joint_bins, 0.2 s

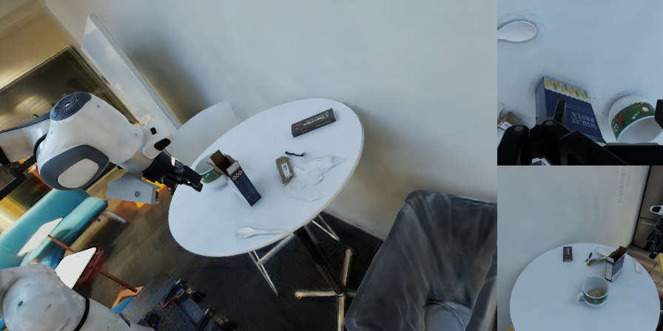R joints 6 -34 -28 -149 7 125 -41, 398 -95 183, 23 30 -93, -31 93 22, 84. Camera 243 -757 516, 39 77 -50, 60 -63 -49

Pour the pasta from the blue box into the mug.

145 139 101 135 142 131 85 255
